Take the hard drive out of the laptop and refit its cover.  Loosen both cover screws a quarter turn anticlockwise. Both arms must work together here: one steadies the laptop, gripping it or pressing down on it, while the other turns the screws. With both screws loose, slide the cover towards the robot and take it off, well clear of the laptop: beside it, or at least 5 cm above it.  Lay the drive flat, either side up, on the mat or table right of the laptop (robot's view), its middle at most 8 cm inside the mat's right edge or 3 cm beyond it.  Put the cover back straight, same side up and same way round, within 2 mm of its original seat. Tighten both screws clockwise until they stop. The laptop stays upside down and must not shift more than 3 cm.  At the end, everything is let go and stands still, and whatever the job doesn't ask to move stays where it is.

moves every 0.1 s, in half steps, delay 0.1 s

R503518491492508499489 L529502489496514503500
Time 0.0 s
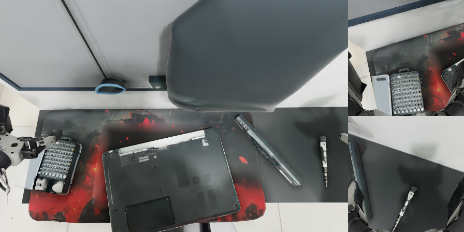C571 R610643294469557576593501536121e592629179 L413637293522556580596502472120e419626171

R503536481486514498489 L555504478491530508500
R500546476483516497483 L568502472490536510500
R500546476483518497489e487496474 L568502472490536510500
R498546476481518497483e492494475 L568504472490536510500
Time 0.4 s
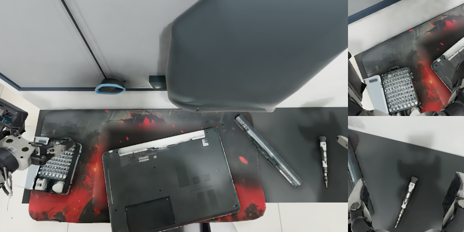C571 R612650290479564574597503526104e589630177 L423638288534562571589504454120e413624171

R498548474481516497488 L568504472490536510500
R498546476481516497483 L568502472491538508500
R500546476481516497489 L568500472491538508500e423466526
R498544476484516499483 L568502472490536510500e415458535
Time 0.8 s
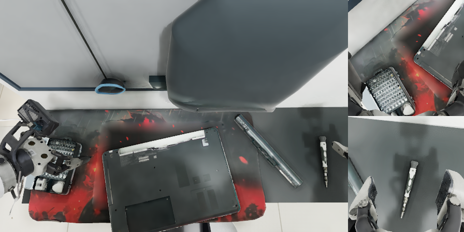C571 R612659285489574566599503512084e587629174 L437638283546569556574505433120e404621175

R498546476484516499488e498494486 L568504470490538510500
R498542478484516499483e506490487 L564502473492534510500
R499534482485512496488 L551502479493528507500e440464553
R499528484489508498493 L544500484495524505500e442458549
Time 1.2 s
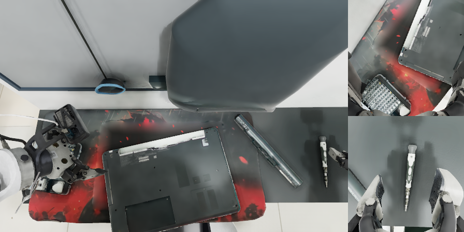C571 R613668281498581558600503500064e585629172 L449639277553575539556503417120e391615183

R499516492494504499500 L521504490497514505500
R499514492494504499490 L519502493496510503500
R501516492494506499490e515490493 L521502492496510503500e471474531
R499516494494506499493e519488491 L519500493496512503500e467468534
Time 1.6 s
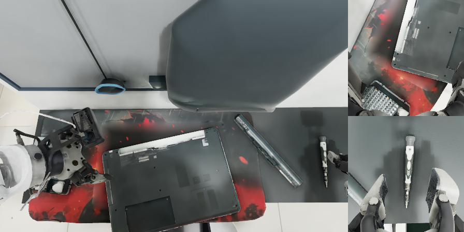C571 R613671279501584554600502495055e585629172 L455639275555577531546502411120e384610189

R499514492494502499500 L513502492497510505500
R499510494496502499500 L511502496498506502500
R501510494 L511502496498506502500
R499510494498502500500 L511502496498506502500e481476522
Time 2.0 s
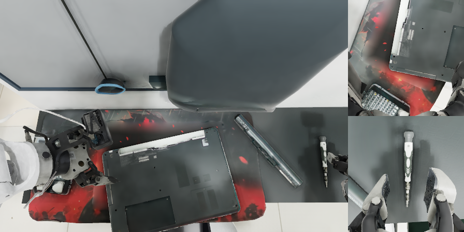C571 R613673278503586551600501492051e588627171 L458639273556579526540501408120e380606195

R499510494496504501500e515490495 L510500496498506502500e477472522
R501510496e519488495 L507502495498506502500
R499506496 L506502497
R500504498
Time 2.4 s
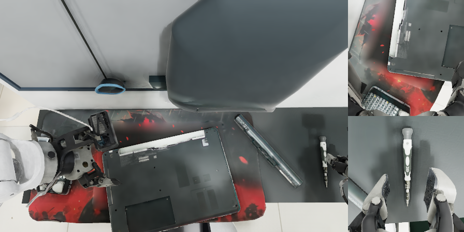C571 R613674277504587550600501490051e589626170 L460639273556580523537501407120e378603197

hold
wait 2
L515518483504502499500
L531538466506506499500
L544546448506508497500
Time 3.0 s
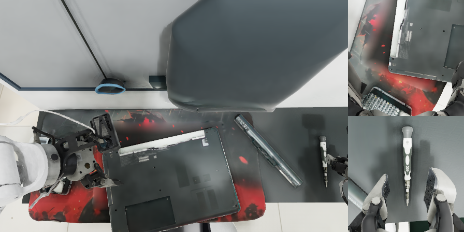C571 R613675277504587550600501490051e589626170 L461642272555579525537504407120e379605196

L544546452506508499500
L548548451506508497500
L545544458506508497500
L542542450504506497500
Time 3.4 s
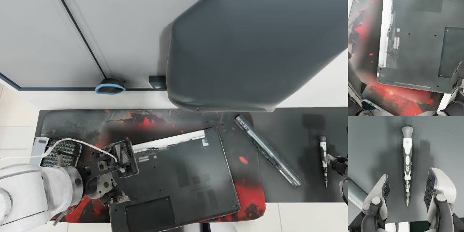C571 R613675277504587550600501491051e589626170 L470653263557578527531511406120e383609186

L542540448506506497500
L545542441506506497500
L531528458
L531528458501506496500
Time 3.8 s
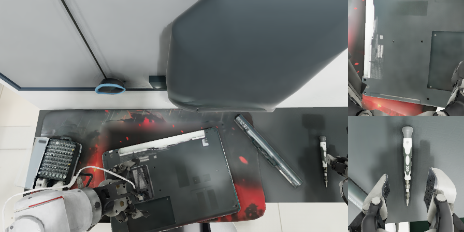C571 R613675277504587550600501491051e589626170 L476659255558576529528515405120e386609180

L534538460508506497500
L539548446504506499500
L543548446504506499500
L544546450506506497500
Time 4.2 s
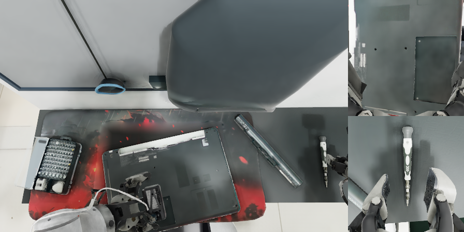C571 R613675277504587550600501491051e589626170 L484668247560574532524522405120e389610175

L538546453504506497500
L532544460502504500500
L527538471502502500500
L521526478
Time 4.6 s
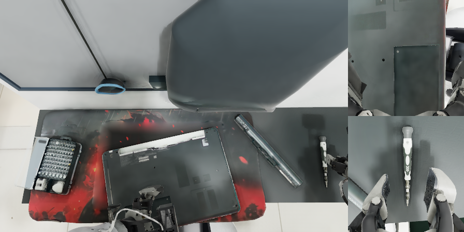C571 R613675277504587550600501491051e589626170 L490675241561572532521525405120e391611173

L512522490
L510522498502502498500
L506514501
L504514501e511508494
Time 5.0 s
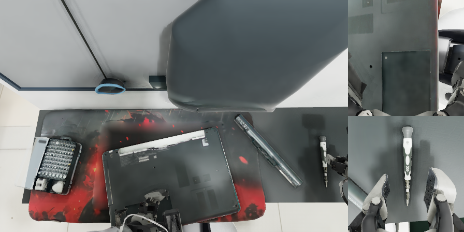C571 R613675277504587550600501491051e589626170 L492680239562572532520525405120e393613172

L507514503e515510493
L504516501
L502510500
L504508499
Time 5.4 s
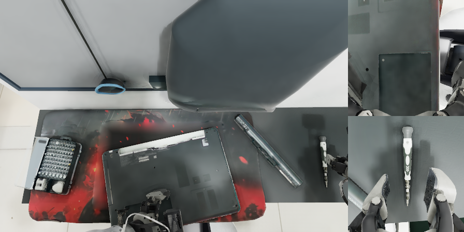C571 R613675277504587550600501491051e589626170 L493683239562572532520525405120e395614172

L504508499
L504510501
L504510501
L504508501
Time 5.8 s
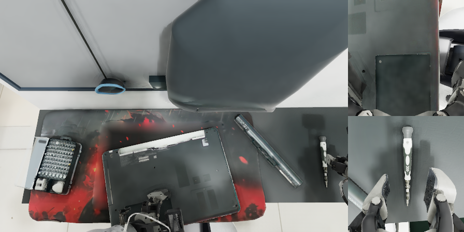C571 R613675277504587550600501491051e589626170 L494684239562572532520525405120e396615172

L504504501
hold
hold
hold
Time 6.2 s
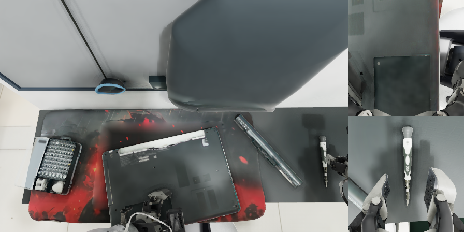C571 R613675277504587550600501491051e589626170 L494685239562572532520525405120e397615172

hold
L498500511
L496500521
L494500525
L494500521
L495500517
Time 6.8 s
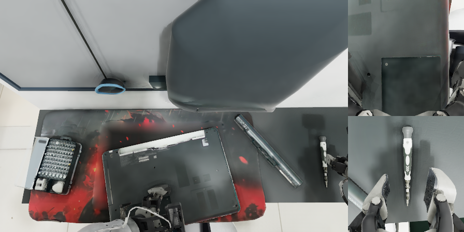C571 R613675277504587550600501491051e589626170 L493685242562571532520525405120e397616174

L495500517
L496500513
L495500515
L493500519
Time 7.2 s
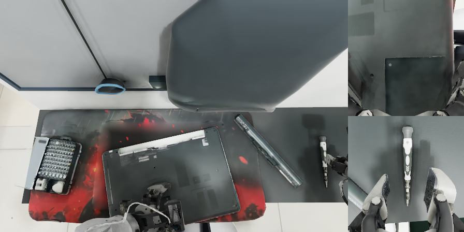C571 R613675277504587550600501491051e589626170 L493685244563571531520524405121e397617175

L494500521
L492500522
L490500522
L489500520
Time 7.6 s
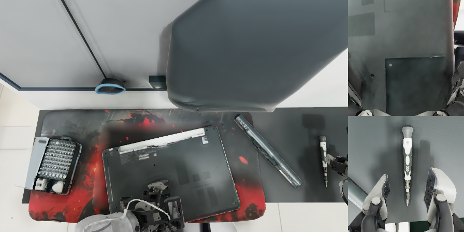C571 R613675277504587550600501491051e589626170 L493685246563571531520524405121e397618176

L491500516
L492502512
L493502509
L493502509
L493502509
L493502509
L493502509
L493502509
L493502509
L493502509
L493502509
L493502509
L493502509
L492502514
L491502518
L490502522
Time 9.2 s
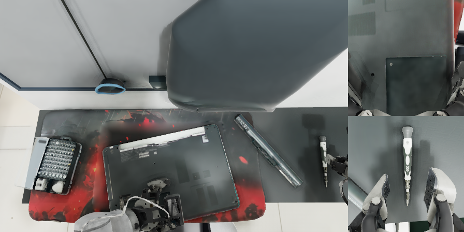C571 R613675277504587550600501491051e589626170 L493685247563571531520524405121e397618176

L490502522
L491502518
L490502514
L492502510
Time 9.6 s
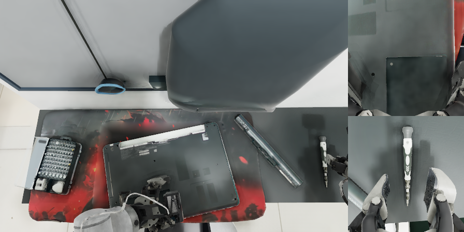C571 R613675277504587550600501491051e589626170 L493685249563571531520524405121e398619177

L492502510
L492502510
L492502510
L492502510
L491502508
L493502507
L493502507
L493502507
L493502507
L493502507
L493502507
L493502507
L493502507
L495496497
L498490486
L498462486498498502500
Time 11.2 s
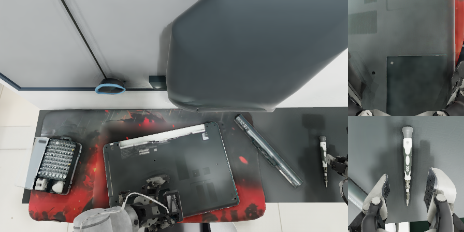C571 R613675277504587550600501491051e590626170 L492684249562572533521526406121e397618177

L498434488
Re513490496 L485426509496498499500
Re515488495 L471436521494496499500
R499502496 L470448526494496499500
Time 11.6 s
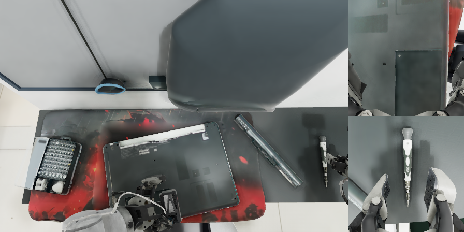C571 R613675277504587550600501490051e590625170 L488672250560573531523521405121e395616175

L466450526494496499500
L461450531492494499500
L458446538494494501500
R501522504500500500489 L458446540494494501500
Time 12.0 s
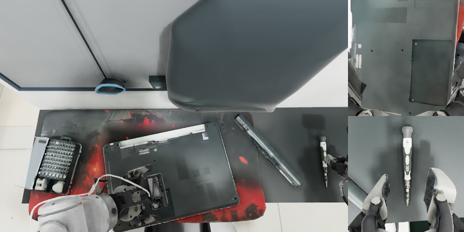C571 R613675277504587550600501490051e591625169 L482664254559575529527515405121e393615177

R501544506500502500489e507500505 L456446540494494501500
R501558506498502500493e503502508 L456448540494496501500
R501544504 L456448538494496501500
R500528502 L456448540494494501500
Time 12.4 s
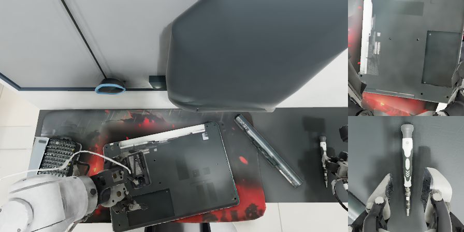C571 R613684278504587549599501490040e591625170 L472653262558577526531508405121e389614184

R500520502 L460452537494494501500
R500514500 L474468527
R500510500 L477476520498498500500
R502508500 L480476516496498499500
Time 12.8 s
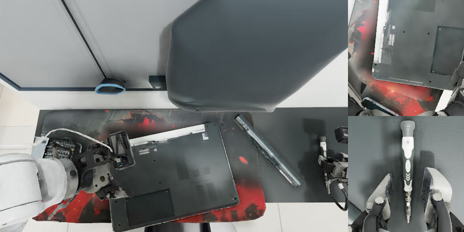C571 R613686278504587549599501490040e591625171 L467647267557578525534505406121e386612190

R502508500 L477478518496496501500
R502506500 L482482515e470470528
R500504502 L486484511498498502500e468466524
R500504502 L489490506
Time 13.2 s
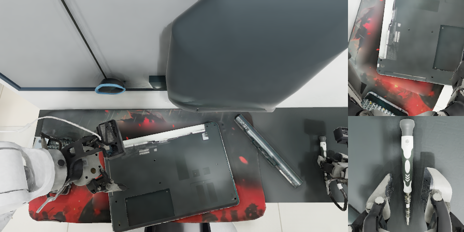C571 R613688278504587549599501490040e591626171 L462642271556579524536503407121e382609194

L493492505498500500500
R502504500 L495492505
L493492505498500500500e482476513
R500504500 L494492503e480472514
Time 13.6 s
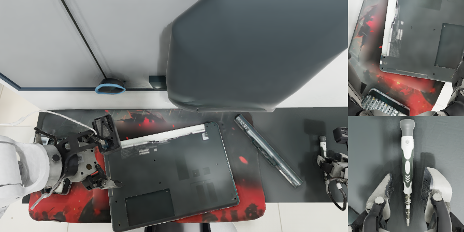C571 R613688278504587549599501490040e591626171 L461640272556579524537502407121e379606196

L492494503498500500500
R502502500500500498460
R502502500500500498460
R500500500500500500473
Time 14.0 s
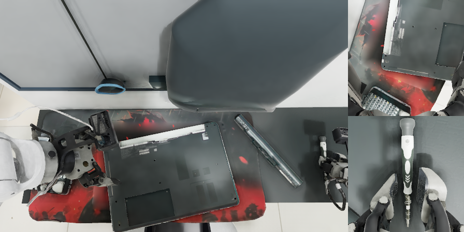C571 R613689278505587549599500490020e591626171 L460639273556580523537501407121e377603198

R502500500500500500489
R502500500500500500489
R500500500500500500489
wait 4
R498470500 L501500496500502500494
R494440499502496500490 L503500493500504500494
R494440503504496499490 L503500493
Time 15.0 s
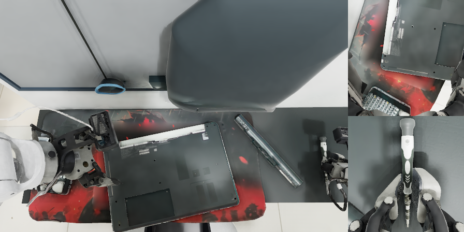C571 R612683278504587549600501491012e591625170 L460640272556580523536501407116e377602198

R473452495508488501490 L505498493500504498494
R450456491510478500490 L505498491500506498494e492486503
R458468489508482501490 L503500495e490486504
R456472489508482501490 L501502494500504500494
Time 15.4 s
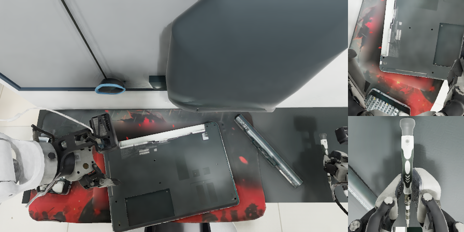C571 R606675277498584554600502502012e591622165 L461639271557579521533500406110e376601198

R443470488513476502490 L503500493500504500494
R445474489511478502490 L501500496
R447478487511478502490 L503500495500504500493
R437472489513474504490 L503500493500506500494
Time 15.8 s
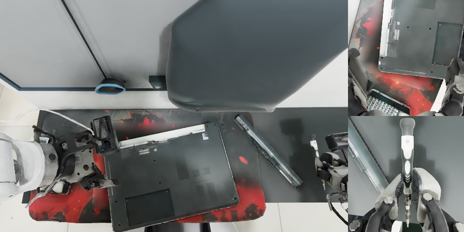C571 R595670275487579560598502518012e590619160 L461639270558579520532500405103e376600198

R445478487509478503490 L503500493
R445480489509480505490 L503500495502504500494
R435480491511476506490 L503500493502506498494
R441484490509478505490 L503500493
